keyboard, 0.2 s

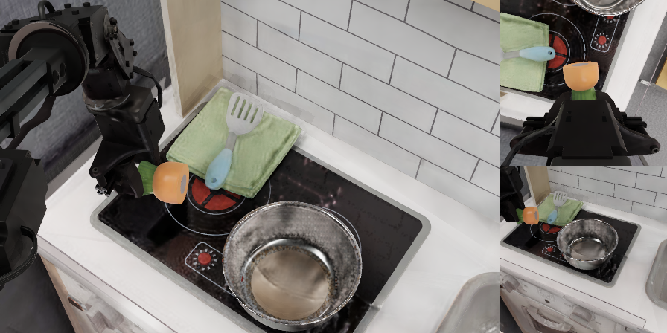R -102 506 368, 11 99 -5, -32 -2 -95, 26. Camera 582, 0 81 59, 100 0 0

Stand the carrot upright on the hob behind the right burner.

> w1 x26
